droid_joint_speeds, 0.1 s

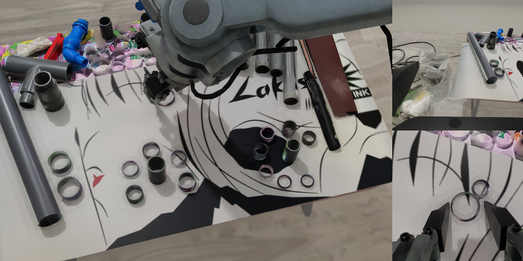R joints 22 67 -73 78 145 -24 60, 616 -61 14, 34 0 -94, 0 -100 0, 40. L joints 101 -63 -72 -135 -39 35 25, 415 320 217, 91 -28 -30, -29 -96 2, 101. Camera 221 154 705, 39 -27 -88, -57 -82 0

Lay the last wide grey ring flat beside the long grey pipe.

[0.02, -0.02, 0.00, 0.00, -0.01, 0.00, 0.00, 0.73, 0.00, 0.00, 0.00, 0.00, 0.00, 0.00, 0.00, 0.00]
